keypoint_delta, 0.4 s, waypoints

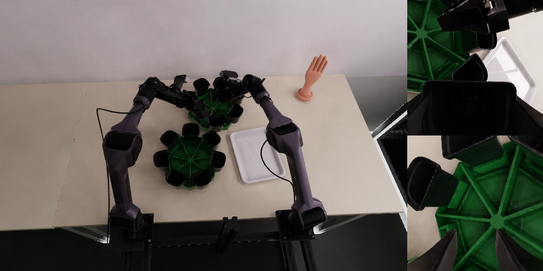R 60 898 720, -58 78 24, 80 49 34, 38. L -35 821 623, 72 68 14, 64 -56 -53, 74. Camera 1010, -1 86 50, 100 1 0

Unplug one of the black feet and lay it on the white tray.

R539475487473452522462489471 L511506502515434512567449482
